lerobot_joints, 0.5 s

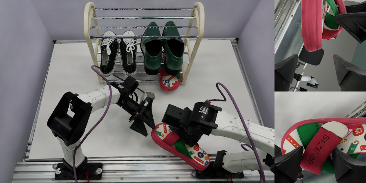R joints 65 72 68 -83 19 111, 112 -123 172, 32 -10 -94, -69 -71 -16, 58. L joints -36 104 64 -43 73 -23, 140 -1 156, -53 -80 -29, 7 -38 92, 70. Camera -144 44 952, 50 0 -87, -1 -100 -1
{"right_j1.pos": 65.2, "right_j2.pos": 71.9, "right_j3.pos": 67.6, "right_j4.pos": -83.0, "right_j5.pos": 19.5, "right_j6.pos": 110.6, "right_grip.pos": 66, "left_j1.pos": -35.9, "left_j2.pos": 103.9, "left_j3.pos": 63.9, "left_j4.pos": -42.9, "left_j5.pos": 73.1, "left_j6.pos": -23.4, "left_grip.pos": 79}

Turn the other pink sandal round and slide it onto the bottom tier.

{"right_j1.pos": 65.2, "right_j2.pos": 71.9, "right_j3.pos": 67.6, "right_j4.pos": -83.0, "right_j5.pos": 19.5, "right_j6.pos": 110.6, "right_grip.pos": 21, "left_j1.pos": -42.5, "left_j2.pos": 128.1, "left_j3.pos": 90.9, "left_j4.pos": -72.4, "left_j5.pos": 78.0, "left_j6.pos": 2.9, "left_grip.pos": 80}
